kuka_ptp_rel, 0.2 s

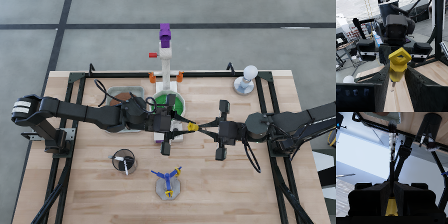R joints 12 63 46 -1 23 -14, -12 -94 284, 20 94 -27, -94 10 -34, 6. L joints -1 95 70 18 4 20, -21 -64 317, -8 -99 -10, -94 11 -33, 21. Camera -294 4 1020, 42 1 -91, 0 -100 -1

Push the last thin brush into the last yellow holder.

R: PTP_REL {A1 0.10, A2 -0.03, A3 0.08, A4 -0.10, A5 0.03, A6 0.11}
R: GRIP(24.3)
L: PTP_REL {A1 -0.22, A2 0.17, A3 0.40, A4 -0.68, A5 -0.68, A6 -0.11}
L: GRIP(0.0)
